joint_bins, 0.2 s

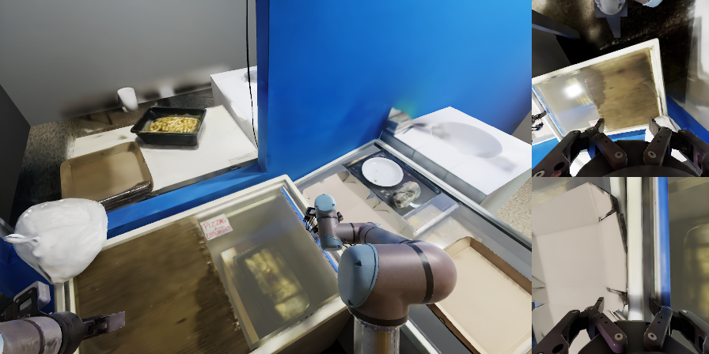R joints 77 -51 95 -151 -104 -26, 716 -398 268, 23 -30 -93, -17 93 -34, 87. L joints 71 -126 113 -102 -83 -15, 372 353 665, 45 -2 -89, 3 100 0, 87. Camera 105 52 1262, 71 -18 -68, -25 -97 0

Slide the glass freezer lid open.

130 127 129 128 127 130 254 128 128 128 128 128 128 254
